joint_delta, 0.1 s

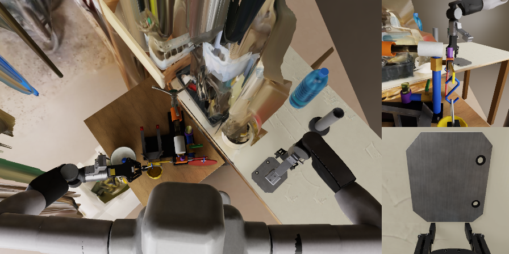R joints 12 83 -36 -111 -20 -16 70, 288 -372 13, 0 0 -100, 73 68 0, 48. L joints -37 84 96 -102 -54 -43 -42, 234 172 75, 16 -96 -24, -98 -18 7, 4. Camera 46 10 1223, 30 -1 -95, 3 -100 1

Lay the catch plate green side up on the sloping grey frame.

R490511494471502522492499 L500500500500500500500496
